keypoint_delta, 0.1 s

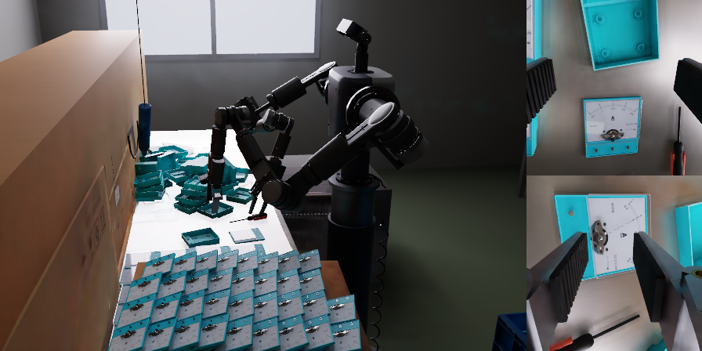R -26 783 1762, -35 89 -28, -89 -41 -20, 32. L -178 731 1691, -13 98 12, -30 -15 94, 75. Camera 875, 0 34 94, 100 0 0

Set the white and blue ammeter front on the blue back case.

R500500500504502501496498499 L522525529518504501515500500
